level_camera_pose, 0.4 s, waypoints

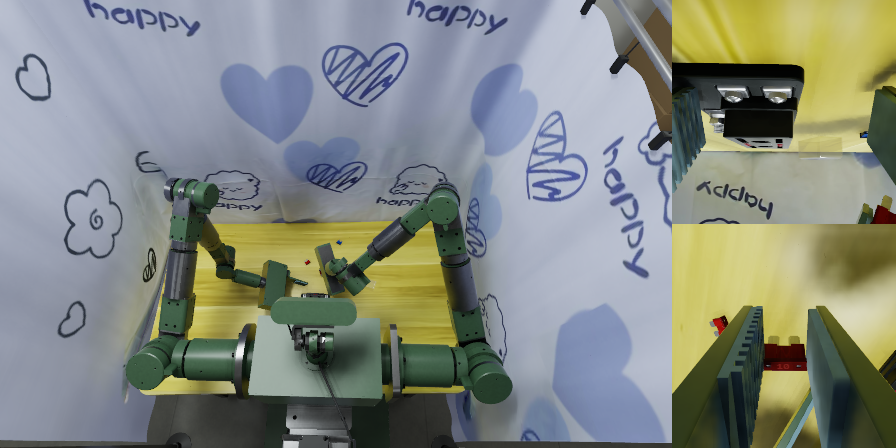R -46 1176 499, -18 93 33, 30 37 -88, 18. L -122 1231 441, 80 60 -3, 3 1 100, 66. Camera 1252, 0 86 50, 100 1 0
R488794375482593533530537412018 L470808360580560497503501600066

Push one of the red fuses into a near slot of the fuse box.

R489793362494600502533504406004 L470808360580560498503501600066
